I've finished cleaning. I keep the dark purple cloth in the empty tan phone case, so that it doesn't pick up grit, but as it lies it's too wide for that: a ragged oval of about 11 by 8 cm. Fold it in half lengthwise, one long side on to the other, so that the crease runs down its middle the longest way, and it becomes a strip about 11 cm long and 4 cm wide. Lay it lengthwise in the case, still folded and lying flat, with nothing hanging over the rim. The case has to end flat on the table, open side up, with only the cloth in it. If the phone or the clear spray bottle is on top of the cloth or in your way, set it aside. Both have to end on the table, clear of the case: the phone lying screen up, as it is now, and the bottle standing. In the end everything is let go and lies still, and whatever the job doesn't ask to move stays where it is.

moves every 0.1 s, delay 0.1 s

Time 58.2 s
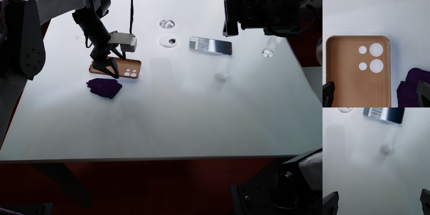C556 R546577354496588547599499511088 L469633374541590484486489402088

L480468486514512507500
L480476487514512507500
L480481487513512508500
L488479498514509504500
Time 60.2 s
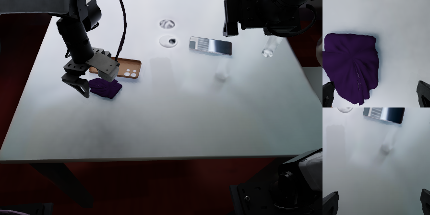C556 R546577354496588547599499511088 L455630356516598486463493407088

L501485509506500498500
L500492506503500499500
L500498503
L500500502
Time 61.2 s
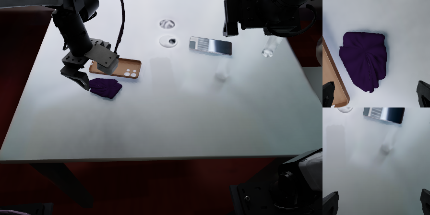C556 R546577354496588547599499511088 L456625359518598492462499407088

L499502499
L500502499
L500502499
L499509496499500500460
L498516493499499500460
L498522491499499500460
L498523490499499500478
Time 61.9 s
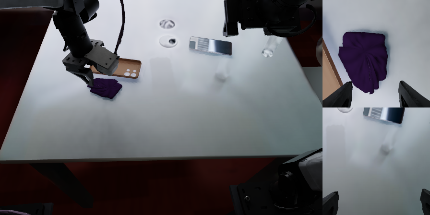C556 R546577354496588547599499511088 L456627358518598491462499407044

L499517494500499500488
L501514497
L500512498
L500513497
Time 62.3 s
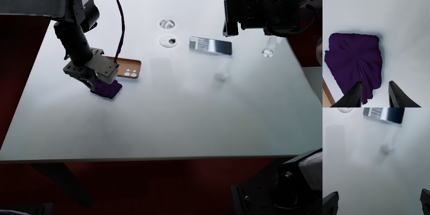C556 R546577354496588547599499511088 L455632357518598491462499407028

L499513497
L499514496
L499515495
L498515494
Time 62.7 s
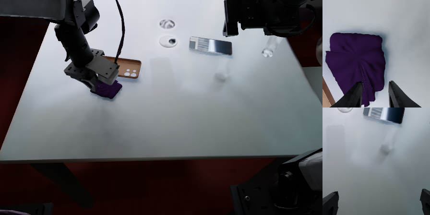C556 R546577354496588547599499511088 L456633357518598493462500407028

L498513494
L498512494
L498511494
L498511493497499501500
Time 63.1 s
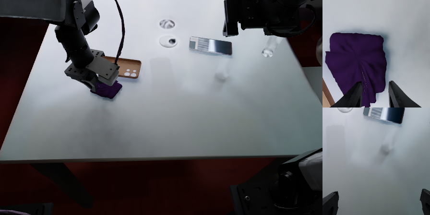C556 R546577354496588547599499511088 L456634357519598494462501407028

L498510494
L499506496
L500502499
hold
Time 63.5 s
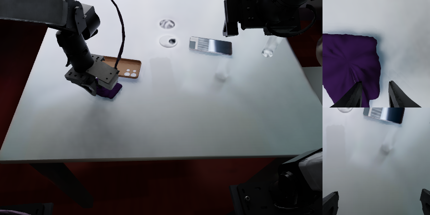C556 R546577354496588547599499511088 L455637356518598491463498407028

hold
hold
hold
L500499500500500500472
L500499500500500500472
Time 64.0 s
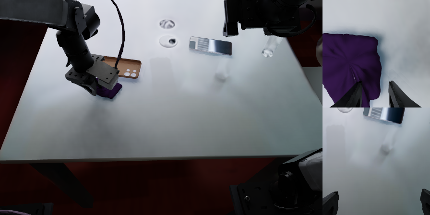C556 R546577354496588547599499511088 L455637356518598491463498407019

L500499500500500500490
L500499500500500500492
L500499500500500500492
L500499500500500500492
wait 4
L500490501500500498492
L500481502499500497492
L502473506499498495492
L505466511499497493492
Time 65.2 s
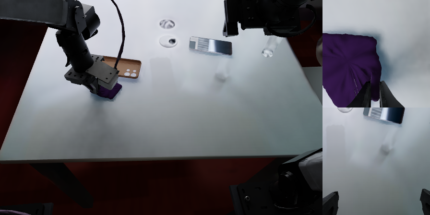C556 R546577354496588547599499511088 L455635355518598490463497407009

L507468517499495492492
L507472518498494491492
L509485519497493493492
L509497518495492494492
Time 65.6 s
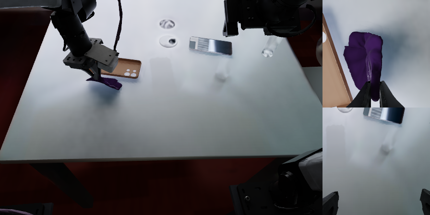C556 R546577354496588547599499511088 L457625363524597494468502405009

L509507517495491496492
L508509518496490497492
L507509518498490499492
L507509518499491501492
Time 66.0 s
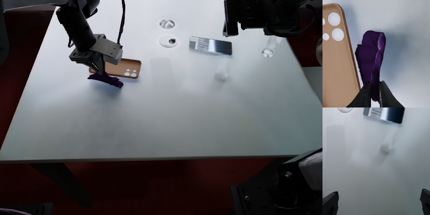C556 R546577354496588547599499511088 L459629369526596492476499403009

L505511510500492502492
L502512503501493503492
L500510500501495503492
L500507497502498503492
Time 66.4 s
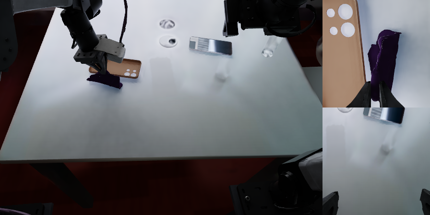C556 R546577354496588547599499511088 L458633370524597492484496401009

L501501498503499502492
L501499496503500501492
L501494497504500500492
L501492497505500500492
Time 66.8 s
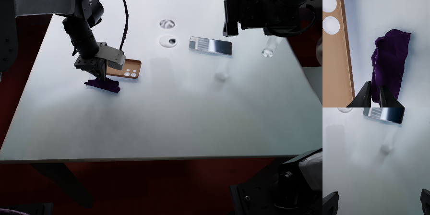C556 R546577354496588547599499511088 L458636368522597492485495401009

L500493496504500501492
L501493499504501501492
L502493501504501500492
L502493502504501500492
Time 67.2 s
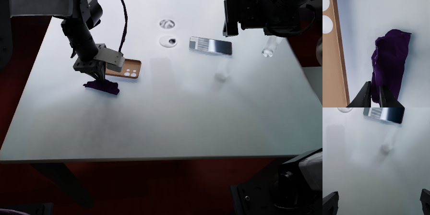C556 R546577354496588547599499511088 L458636366522597492485496401009

L502493502503501500492
L502492502503501500492
L502492502503501500492
L502493502503501500492
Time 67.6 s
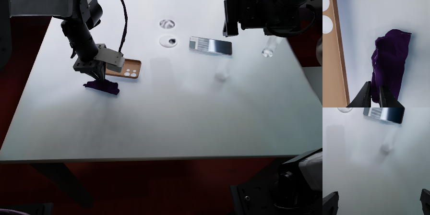C556 R546577354496588547599499511088 L458636366522597493485496401009

L502493502
L502494503
L501495503
L500497502
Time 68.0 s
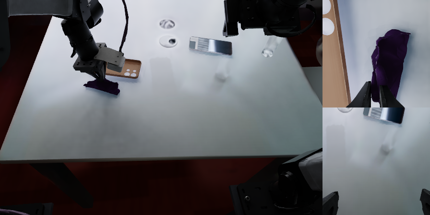C556 R546577354496588547599499511088 L458635366521598494485497401009

hold
hold
hold
L500500501500500500540
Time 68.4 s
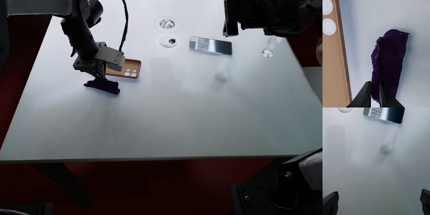C556 R546577354496588547599499511088 L458634366521598495485498401009

L500500501500500500540
L500500501500500500536
L500500501500500500510
L500500501500500500505
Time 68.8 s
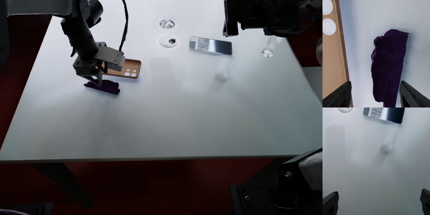C556 R546577354496588547599499511088 L458634366521598495485498401056

hold
hold
hold
hold
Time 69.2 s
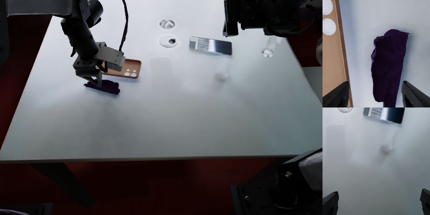C556 R546577354496588547599499511088 L458634366521598495485498401056

hold
L502500496499504494500
L504501490498508489500
L506504486497510486500
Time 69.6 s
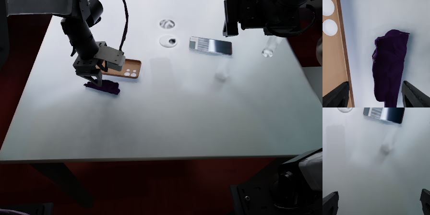C556 R546577354496588547599499511088 L459634366524597494482499402056

L505507484496509486500
L504505488497507489500
L504505492498504492500
L504507493498503494500
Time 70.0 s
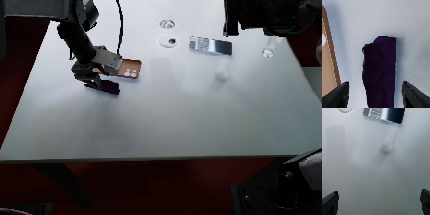C556 R546577354496588547599499511088 L460636364532594491475499403056

L503510492497501496500
L501511492497501497500
L501512492497500497500
L500514491496500497500
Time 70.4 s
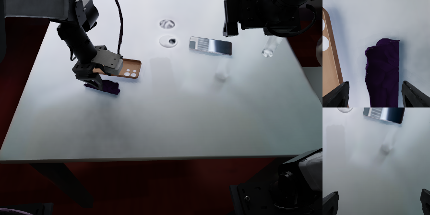C556 R546577354496588547599499511088 L460636364533594492474501404056

L500513491496500498500
L500511491496500498500
L500511491496500498500
L500511490495500498500
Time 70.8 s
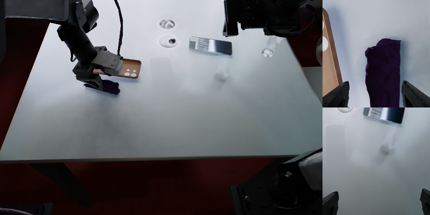C556 R546577354496588547599499511088 L460637365533594493474502404056

L500510490495500498500
L500510490495500498500
L499509491495500498500
L499508493496500499500
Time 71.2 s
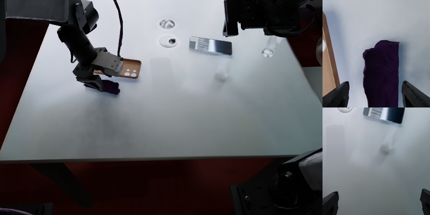C556 R546577354496588547599499511088 L461638363535593491474501404056

L499507496
L499506496
L499504497
L499502498
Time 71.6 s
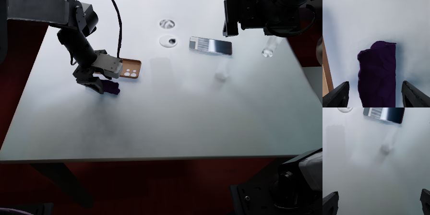C556 R546577354496588547599499511088 L460639363535593490474499404056

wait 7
L499501499500500500495
L499501499500500501495
L500501499500500501494
L499501499500500501494
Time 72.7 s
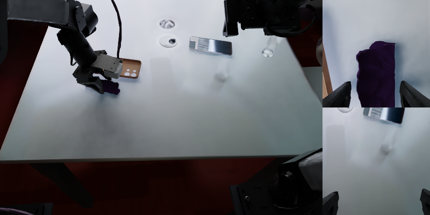C556 R546577354496588547599499511088 L460639362536593489474499404050

L499501499500500501494
L499501499500500501494
L499501499500500501494
L499501499500500501494
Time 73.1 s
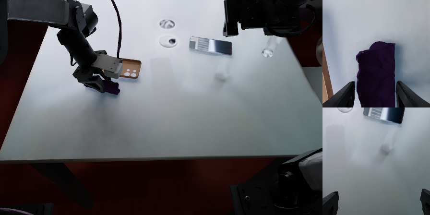C556 R546577354496588547599499511088 L461639362536593489474499404041

L499501499500500501494
L499501499500500501494
L499501499500500501494
L499501499500500501495
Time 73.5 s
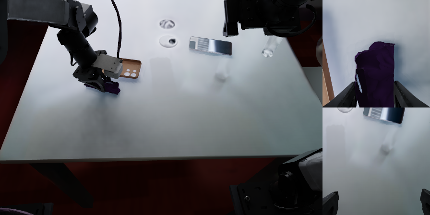C556 R546577354496588547599499511088 L461639363536593490474499404037

L499501499500500501495
L499501499500500501507
hold
L498488499
L498475499
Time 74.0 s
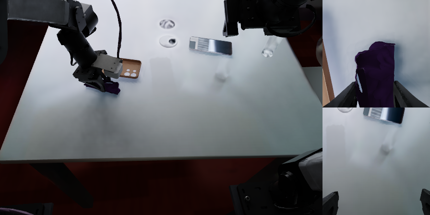C556 R546577354496588547599499511088 L461639363536593490474499404037

L499463501
L501452506
L510452526504497499500
L517457541506494497500
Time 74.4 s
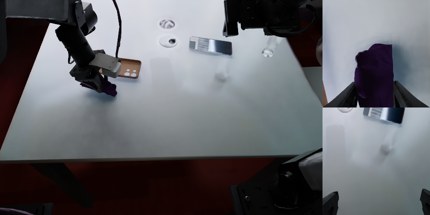C556 R546577354496588547599499511088 L459633362532593485474494404037

L519468545505491497500
L517487535501491498500
L515496525498492498500
L514495520499494498500
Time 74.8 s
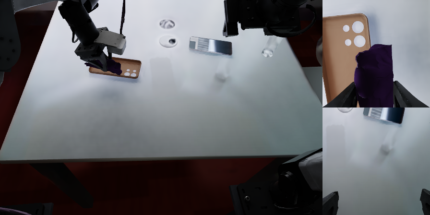C556 R546577354496588547599499511088 L462629374533594491481497402037

L515490520501495497500
L514487519503496497500
L514487517503496497500
L513488515503497497500
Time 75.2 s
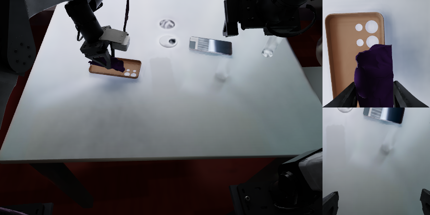C556 R546577354496588547599499511088 L464629379533594491486496401037

L513489515503497497500
L513490515503498497500
L512489515503498497500
L511489512503498497500
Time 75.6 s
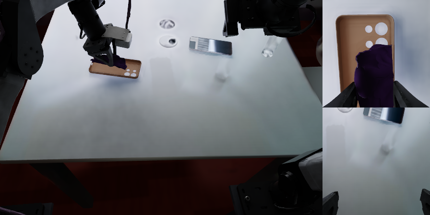C556 R546577354496588547599499511088 L465630382533594492488495401037

L510489508503499497500
L509488505503499497500
L510488507504499496500
L510488508505500496500
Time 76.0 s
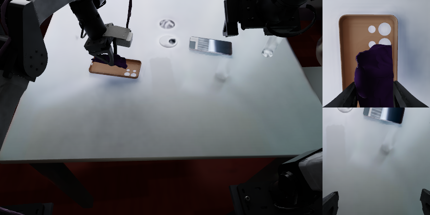C556 R546577354496588547599499511088 L465630382533594491489494401036

L510488508505500496500
L509488508505500496500
L508488507504500496500
L506488507504500497500
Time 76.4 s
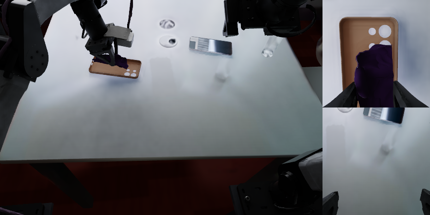C556 R546577354496588547599499511088 L466630382533594491489495401036

L505490505503500497500
L503494503
L502496500
L501497500
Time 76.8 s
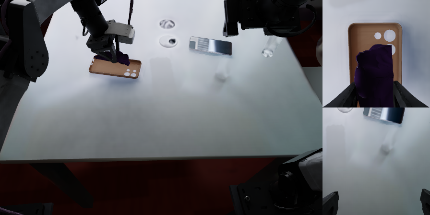C556 R546577354496588547599499511088 L467628383536593493489497401036

L500497500
L500497500
L500498500
L500498500
L500498500
L500498500
L500498500
L500498500
L500498500
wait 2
L499507500
L499514500
L499520500
